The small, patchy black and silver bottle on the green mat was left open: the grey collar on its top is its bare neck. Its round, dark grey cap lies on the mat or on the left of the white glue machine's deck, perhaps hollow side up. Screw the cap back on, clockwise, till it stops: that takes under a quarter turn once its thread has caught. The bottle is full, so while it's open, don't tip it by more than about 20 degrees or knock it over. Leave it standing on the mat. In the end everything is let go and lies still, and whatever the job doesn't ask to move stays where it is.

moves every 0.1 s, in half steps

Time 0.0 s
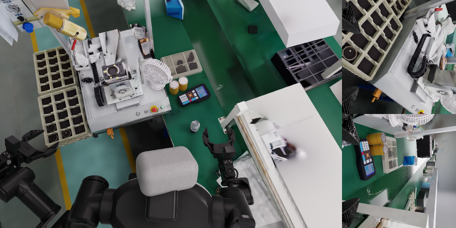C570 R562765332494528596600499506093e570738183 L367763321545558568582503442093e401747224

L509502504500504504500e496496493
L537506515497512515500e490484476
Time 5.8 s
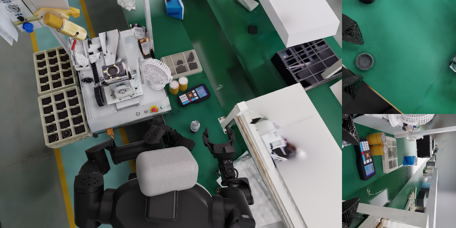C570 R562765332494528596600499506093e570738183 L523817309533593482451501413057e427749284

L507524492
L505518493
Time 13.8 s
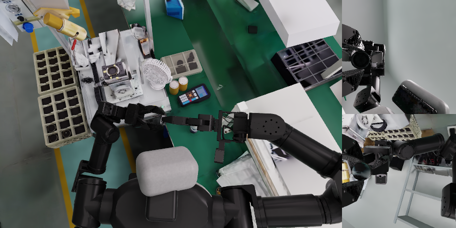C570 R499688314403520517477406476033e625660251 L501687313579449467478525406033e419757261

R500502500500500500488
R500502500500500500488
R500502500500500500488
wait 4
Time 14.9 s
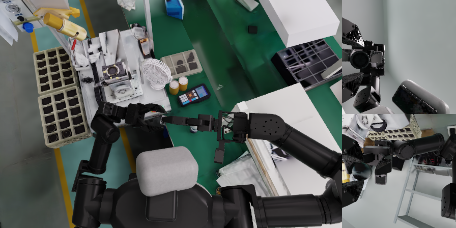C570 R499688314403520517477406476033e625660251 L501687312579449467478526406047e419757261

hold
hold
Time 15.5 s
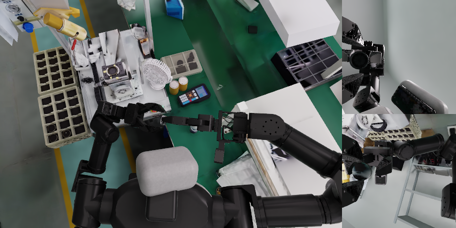C570 R499688314403520517477406476033e625660251 L500686313579448468478525406051e418756261

L459474503500500500521
L443464503500500500518
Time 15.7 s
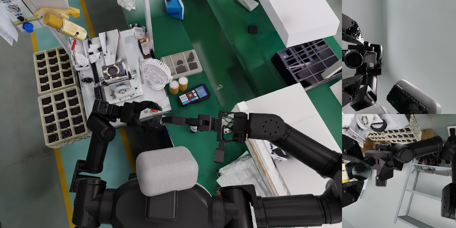C570 R499688314403520517477406476033e625660251 L497684313579448467477524406057e417756262

L435458505503500501529
L435458505503498501521
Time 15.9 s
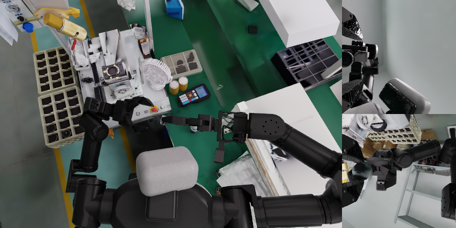C570 R499688314403520517477406476033e625660251 L488679313579448467477525406077e412754263

L453468504501498502520
L470480502501498502511
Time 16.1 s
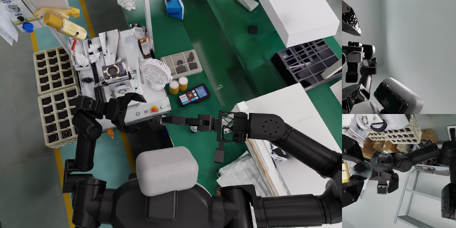C570 R499688314403520517477406476033e625660251 L484676314579448467477525406088e409752264

L485490501501500502506
L496496500
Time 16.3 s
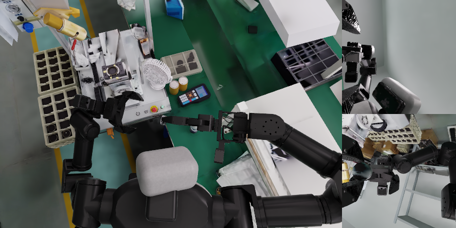C570 R499688314403520517477406476033e625660251 L483676314579449467477525406092e408752264

hold
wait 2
L508508507498498501500e503502496
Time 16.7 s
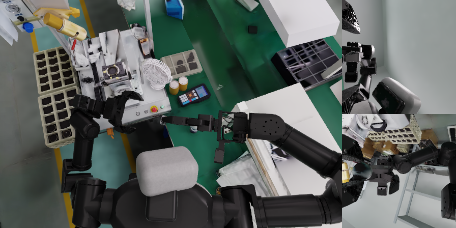C570 R499688314403520517477406476033e625660251 L483676314580449467477525406092e408752264

L530532532489490506500e504504491
L560566563478482514500e506508486
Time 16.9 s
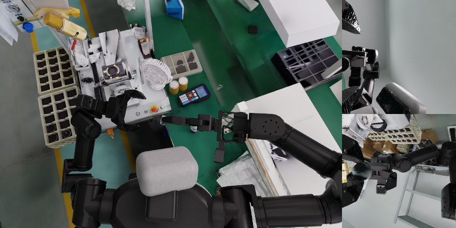C570 R499688314403520517477406476033e625660251 L485678317581450471480523405092e409752264

L588608585466474522500e508510480
L604650595461468529500e508512473
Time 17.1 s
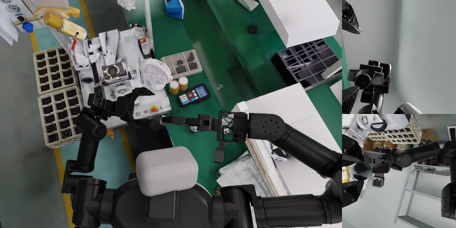C570 R499688314403520517477406476033e625660251 L494687326587454485489511401092e409752262

L613692590460466537500e511512469
L612724577463464542500e512512467
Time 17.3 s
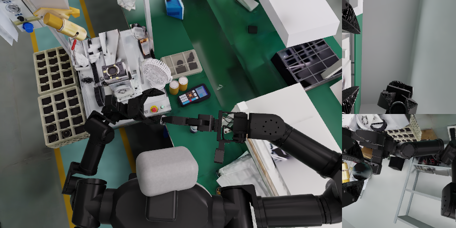C570 R499688314403520517477406476033e625660251 L507712339595469508506494400092e410754258

L604748552466464547500e512512462
L588760522471466552500e512512458
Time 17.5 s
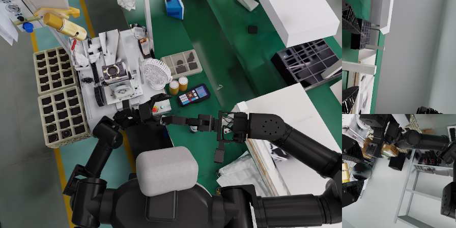C570 R499688314403520517477406476033e625660251 L517737345596488524522486404092e412755255

L571758492478468552500e513510455
L555738467487472548500e511508456
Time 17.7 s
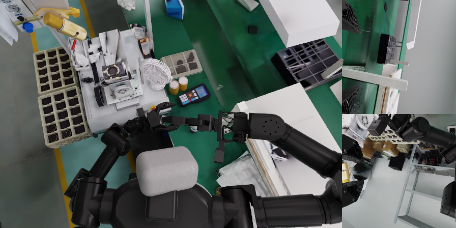C570 R499688314403520517477406476033e625660251 L522763346593508536537486408092e413756251

L540710447492478545500e510506459
L528674438496484540500e507504462
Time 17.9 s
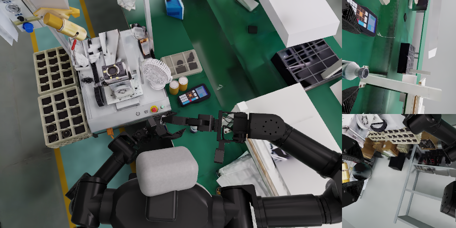C570 R499688314403520517477406476033e625660251 L525783341587523544546492412092e413757247

L519632438501490531500e506504468
L512592446502494521500e505502475
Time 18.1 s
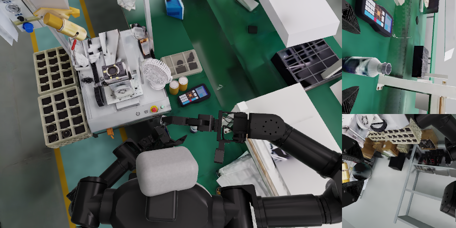C570 R499688314403520517477406476033e625660251 L526795336583531547550498414092e414757244

L508552464502496512500e502500483
L507520483e501500493
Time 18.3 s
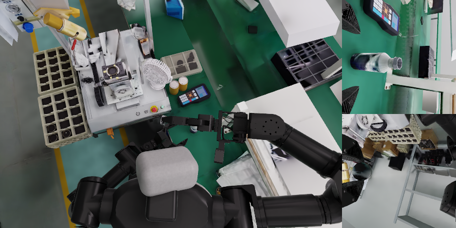C570 R499688314403520517477406476033e625660251 L527799334581534548551500414092e414757243

L503504494
hold
